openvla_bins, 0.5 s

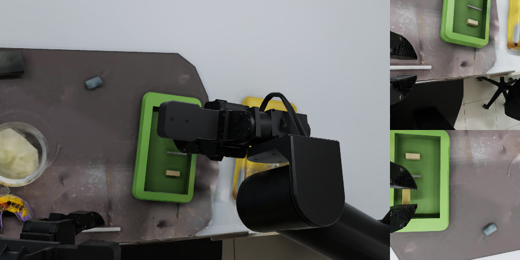R -20 1 830, -49 1 87, 9 -99 6, 23. L -166 170 797, 28 4 96, -2 100 -4, 24. Camera 858, 27 -3 -96

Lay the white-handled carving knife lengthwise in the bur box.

124 130 145 127 128 130 86 125 128 139 128 128 128 0
